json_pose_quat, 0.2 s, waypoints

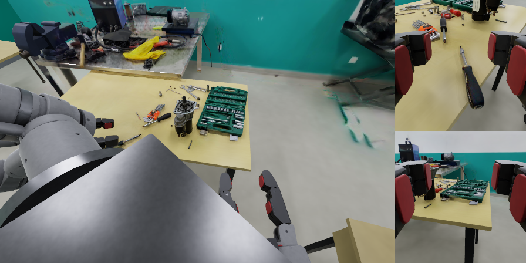R 380 113 205, 66 75 3, 75 -66 -1, 106. L 209 697 87, 89 -29 -34, -33 -94 -5, 99. Base. Head 46 48. Camera 118 44 677, 47 48 -75, 71 -70 0
{"right": {"position": [0.380, 0.113, 0.205], "rotation": [0.299, -0.634, -0.284, -0.654], "gripper": 0.106}, "left": {"position": [0.209, 0.697, 0.087], "rotation": [0.076, 0.805, -0.151, 0.569], "gripper": 0.099}, "base": [0.000, 0.000, 0.000], "head": [0.798, 0.843]}

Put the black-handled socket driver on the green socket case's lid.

{"right": {"rotation": [0.296, -0.633, -0.284, -0.656], "gripper": 0.105}, "left": {"position": [0.208, 0.697, 0.087], "rotation": [0.078, 0.806, -0.148, 0.568], "gripper": 0.101}, "base": [-0.002, -0.014, -0.002], "head": [0.795, 0.843]}
